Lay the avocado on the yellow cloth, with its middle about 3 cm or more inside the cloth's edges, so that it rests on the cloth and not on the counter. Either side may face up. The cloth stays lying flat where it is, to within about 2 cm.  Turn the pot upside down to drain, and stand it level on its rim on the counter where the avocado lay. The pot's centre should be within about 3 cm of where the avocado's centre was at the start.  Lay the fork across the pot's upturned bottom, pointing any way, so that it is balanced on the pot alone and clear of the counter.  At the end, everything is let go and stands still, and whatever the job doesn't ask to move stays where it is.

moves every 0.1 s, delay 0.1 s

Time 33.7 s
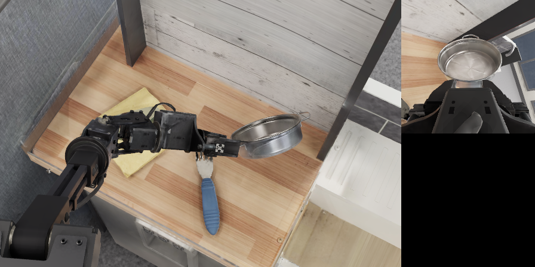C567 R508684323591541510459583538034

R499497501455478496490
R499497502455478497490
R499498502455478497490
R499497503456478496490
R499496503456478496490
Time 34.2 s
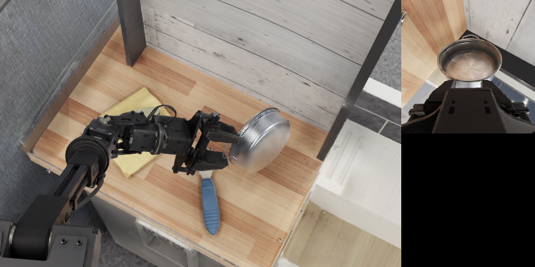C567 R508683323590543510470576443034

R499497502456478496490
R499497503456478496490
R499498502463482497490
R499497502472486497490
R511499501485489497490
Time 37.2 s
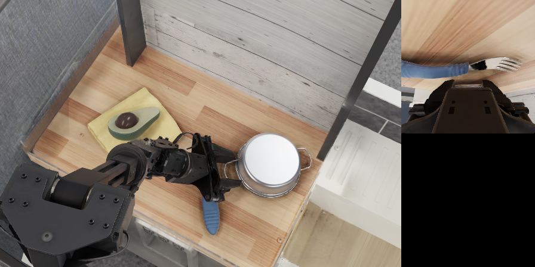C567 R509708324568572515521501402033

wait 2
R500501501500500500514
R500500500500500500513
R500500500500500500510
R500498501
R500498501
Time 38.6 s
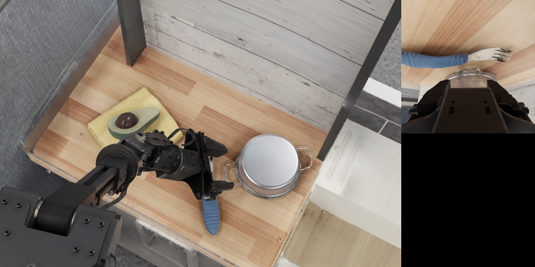C567 R506703323565575514516504401045

R500493499510512509495
R501495499509514509500
R500497498509515509500
R500497498509514509500
R500497498509515510500
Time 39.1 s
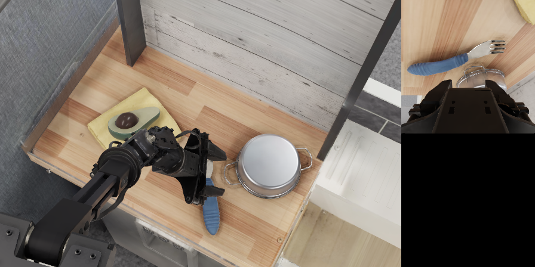C567 R504702320554583510492518402040

R500497498509515509500
R501497498509516509500
R500498497508516509500
R501497497507516509500
R501498497506516509500
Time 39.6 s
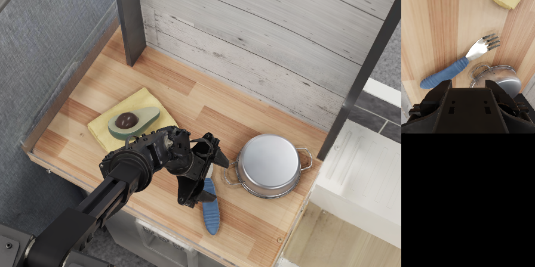C567 R503702318541591509461526412040

R501498496506517509500
R500498496505517508500
R500498496504517508500
R500499497504518509500
R501500496504518509500
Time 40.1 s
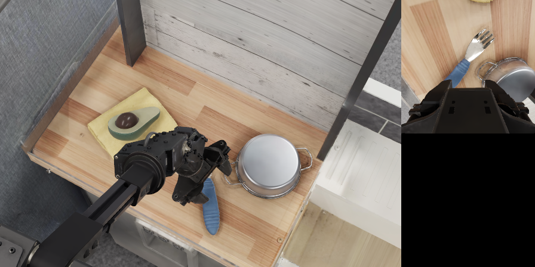C567 R502702317528596508434525429040

R500502496503518508500
R500503495502519508500
R500502496502518509500
R500501496501518509500
R500502496500519509500
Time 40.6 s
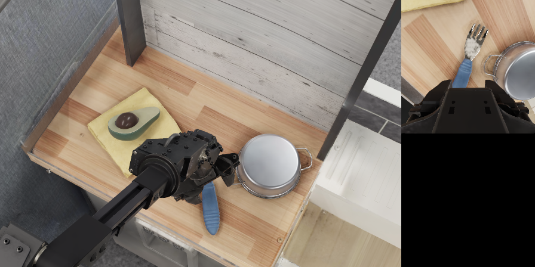C567 R501703315515599507412517455040

R500502497500519509500
R500503498499518508500
R500504498499518508500
R500502499499510505500
R501501499499503502500
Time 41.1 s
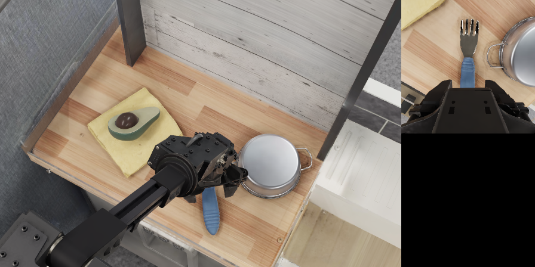C567 R500704313503600503401503484040

hold
hold
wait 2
R500506500
R499512499
R498514498
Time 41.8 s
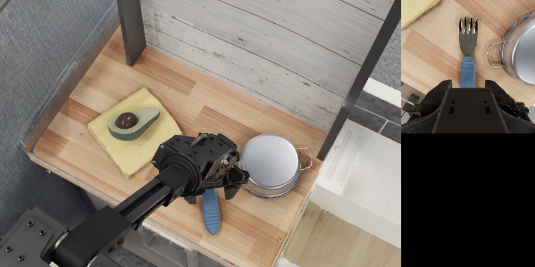C567 R501705313501600502401502486040

R498512499
R498509498
R498508498
R499508499
R499509498
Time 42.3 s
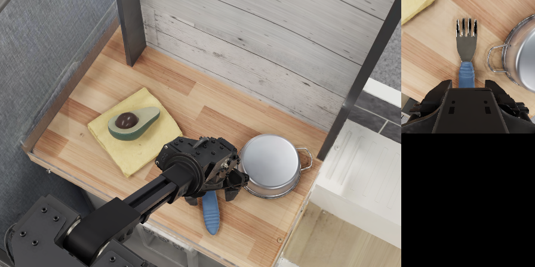C567 R501709314502600503401502486040

R498509498
R498507498
R498504498500500500460
R499502499500500500460
R499501499500500500474
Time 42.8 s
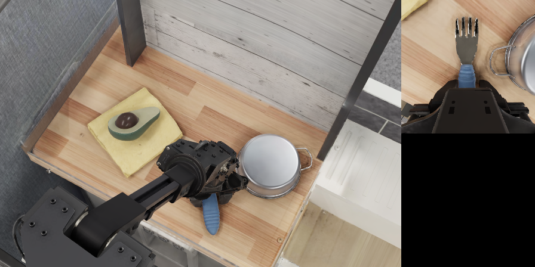C567 R501712314502600503401502487023

R499501499500500500479
R499501499500500500479
R499501499500500500479
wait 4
R503487502
R506474505
R517468511
R528466518
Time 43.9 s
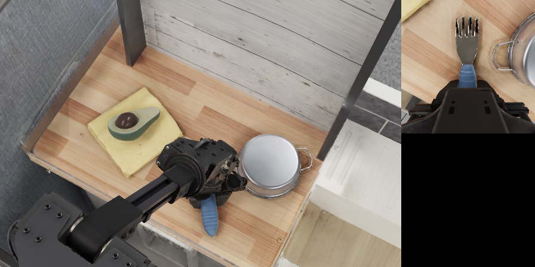C567 R501708313499600500401499487021

R533477520
R534487519
R530494515
R518498508
R515502506
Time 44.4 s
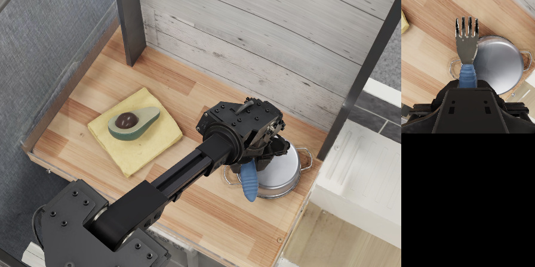C567 R514699323501600504401501488021

R515504507
R516504508
R513503506
R511502505
R507500502
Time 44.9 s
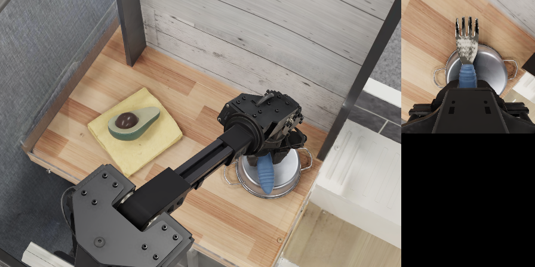C567 R520702326501600504401501489021

R506500501
R505502502
R505504503
R506504502
R506503503
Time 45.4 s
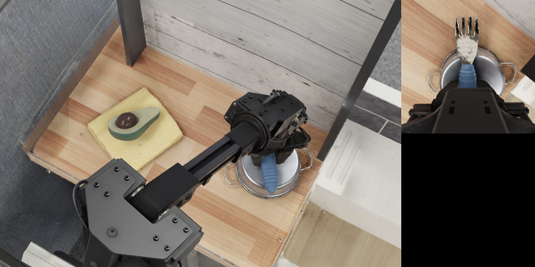C567 R521704327500600502401500488021

R505500502
R503499501
R503499500
R503499500
R503499501
R502499501
R502499500
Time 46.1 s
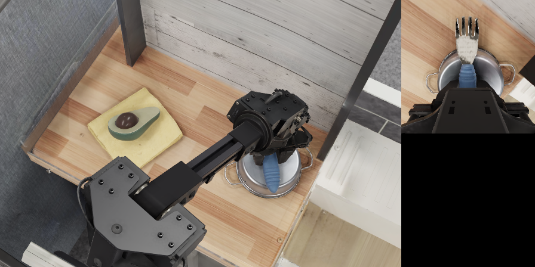C567 R522704327500600502401500488021

hold
hold
R501500500500500500514
R501499500500500500513
R500500500500500500510
hold
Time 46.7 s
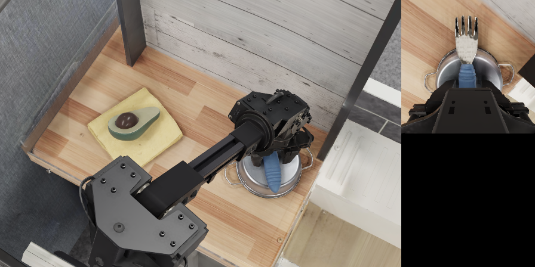C567 R522705327500600502401500488032

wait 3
R499490500
R499481500
R499472499
R498465498
R495466493
R492470488
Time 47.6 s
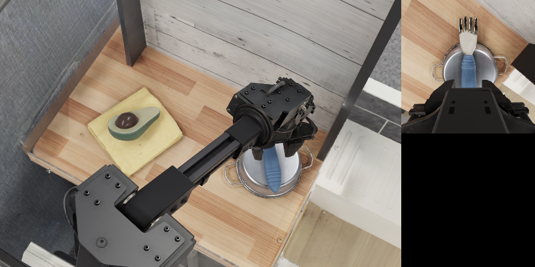C567 R522695326500600502401501487033

R494482491
R498493496
R499500498
R498501498
R498501498
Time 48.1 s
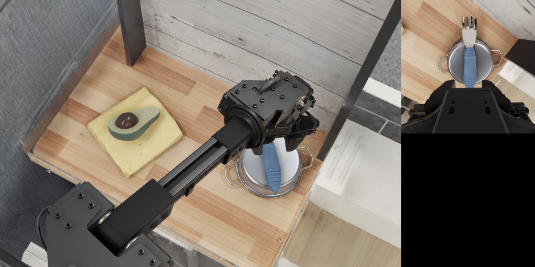C567 R521687325503600505401504487033

R498501498
R499501498
hold
hold
hold
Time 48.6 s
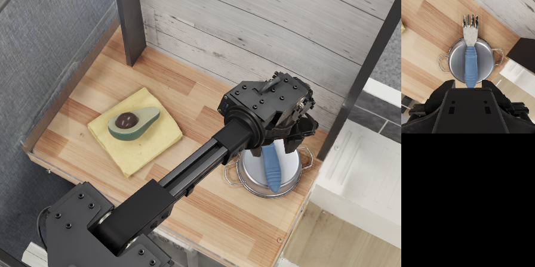C567 R521687324502600504401503487033

hold
hold
hold
hold
hold
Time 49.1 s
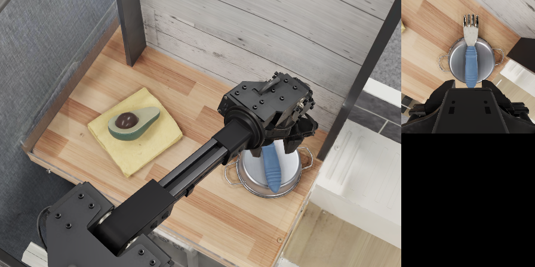C567 R521687324502600504401503487033

hold
hold
hold
hold
hold
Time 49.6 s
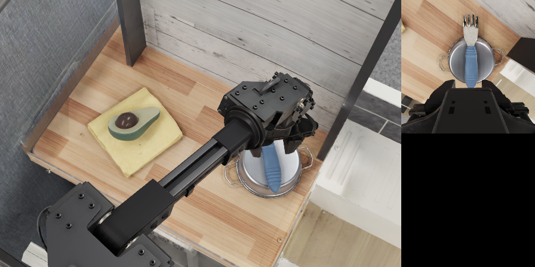C567 R521687324502600504401503487033

done
